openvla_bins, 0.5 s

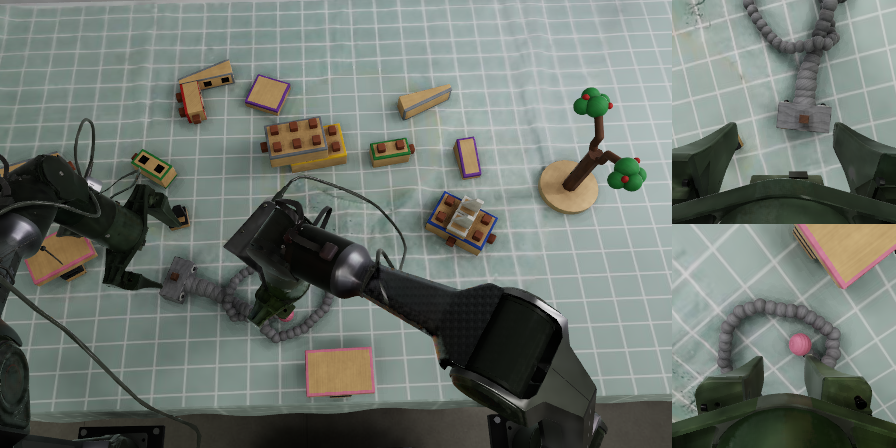R -68 100 811, -5 37 93, -59 74 -32, 35. L -254 41 821, 37 38 85, -19 92 -33, 89. Camera 856, 0 -38 -93

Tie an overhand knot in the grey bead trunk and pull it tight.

122 137 128 129 134 137 89 128 133 127 129 128 138 228
